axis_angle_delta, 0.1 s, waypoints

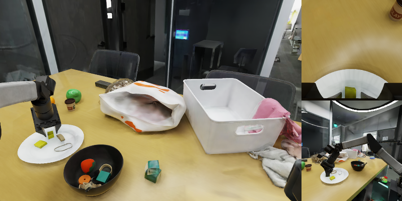R 484 294 20, 30 44 -85, 81 -58 -2, 37. Camera 90 -300 483, 83 32 -46, 37 -93 1

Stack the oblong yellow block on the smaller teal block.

position: 0.0 -0.2 0.1; rotation: -0.75 0.12 -0.65 0.6; gripper: 3.7
